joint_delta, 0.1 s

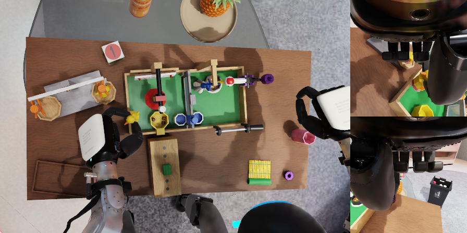R joints -25 -69 -35 12 -37 -38 14, 335 -261 306, 39 12 -91, -88 -24 -41, 0, tips -29 -91 197, -27 -105 208, -11 -72 124, 12 -75 124, 33 -86 130. L joints -23 43 -3 -38 -19 52 20, 274 159 263, 41 -58 -71, 76 65 -9, 16, tips 3 86 197, 4 120 205, 10 76 122, 32 81 120, 54 87 122. Camera 314 189 1016, -4 -18 -98, 3 -98 18

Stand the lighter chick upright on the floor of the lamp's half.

Rt500500500i500500500m500500500r500500500 L469498470518499512494490t500499500m500500500
